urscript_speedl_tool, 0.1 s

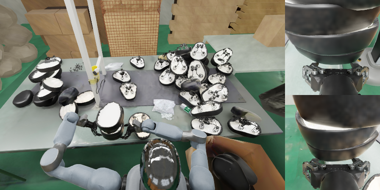R -191 1070 587, -78 61 16, 18 -3 98, 103. L -334 1063 603, 71 70 5, 2 5 -100, 103. Camera 1236, 0 72 69, 100 1 0

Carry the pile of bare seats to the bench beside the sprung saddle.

speedl(in_tool([-0.111, 0.022, 0.197, 0.00, 0.00, 0.00]), a=5) # right
rq_move(0) # right
speedl(in_tool([-0.201, -0.040, 0.091, 0.04, -0.25, -0.01]), a=5) # left
rq_move(0) # left
